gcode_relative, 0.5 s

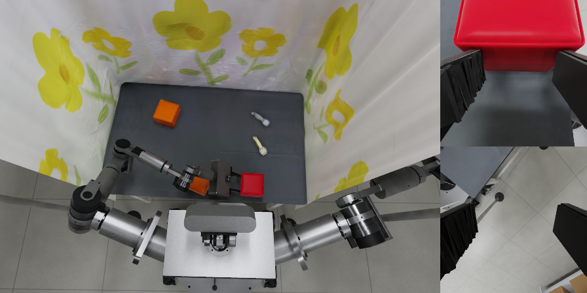R 287 -515 387, -1 1 -100, 67 -74 -1, 72. L 189 -67 67, -3 -62 -78, -100 4 0, 60. Camera -27 -3 1301, 30 1 -95, 3 -100 0

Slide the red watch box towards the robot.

T2 G91 G1 X-4.0 Y-26.8 Z-0.7 A-4.3 B0.4 C0.0 S58.8
